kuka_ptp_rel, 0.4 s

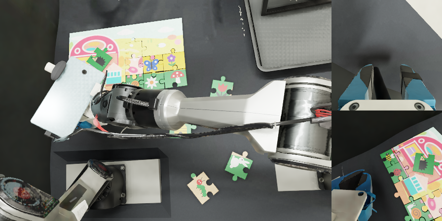R joints 76 117 -86 -3 21 155, 173 296 53, 23 63 -74, 86 -49 -14, 0. L joints 49 76 -60 0 65 60, 210 466 75, 21 15 -97, 81 53 26, 48. Camera 1 0 703, 23 14 -96, -9 -98 -16

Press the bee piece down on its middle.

R: PTP_REL {A1 -5.14, A2 15.08, A3 -28.38, A4 4.43, A5 15.46, A6 -15.19}
L: PTP_REL {A1 0.00, A2 0.00, A3 0.00, A4 0.00, A5 0.00, A6 -0.06}
L: GRIP(47.3)
